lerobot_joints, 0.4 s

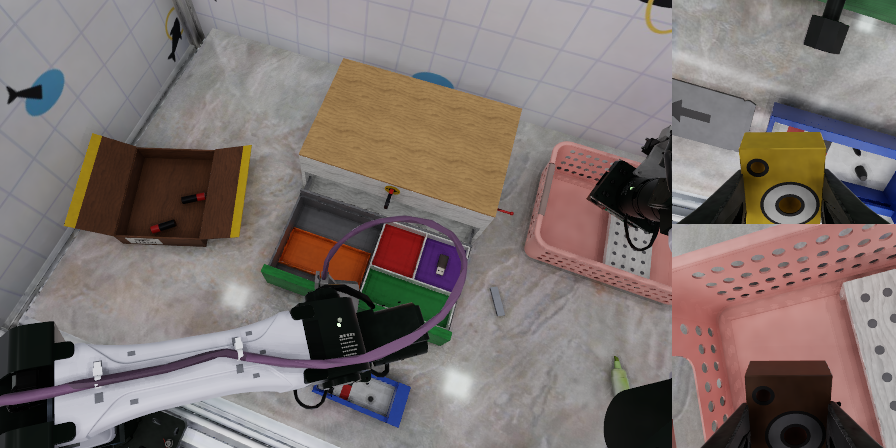R joints 1 141 133 -52 -2 14, 598 -304 117, 51 4 -86, -20 -97 -16, 33. L joints -56 106 82 -66 -4 -72, 202 31 100, 6 4 -100, 28 -96 -2, 33. Camera 144 0 753, 36 14 -92, 35 -94 0
{"right_j1.pos": 0.6, "right_j2.pos": 140.5, "right_j3.pos": 133.1, "right_j4.pos": -51.9, "right_j5.pos": -2.4, "right_j6.pos": 14.3, "right_grip.pos": 36, "left_j1.pos": -56.3, "left_j2.pos": 105.6, "left_j3.pos": 81.9, "left_j4.pos": -66.3, "left_j5.pos": -3.6, "left_j6.pos": -71.8, "left_grip.pos": 36}

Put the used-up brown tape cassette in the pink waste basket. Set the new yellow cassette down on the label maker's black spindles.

{"right_j1.pos": 0.7, "right_j2.pos": 147.6, "right_j3.pos": 137.4, "right_j4.pos": -54.0, "right_j5.pos": -3.1, "right_j6.pos": 13.8, "right_grip.pos": 24, "left_j1.pos": -63.6, "left_j2.pos": 111.9, "left_j3.pos": 86.8, "left_j4.pos": -60.1, "left_j5.pos": -2.6, "left_j6.pos": -65.9, "left_grip.pos": 23}
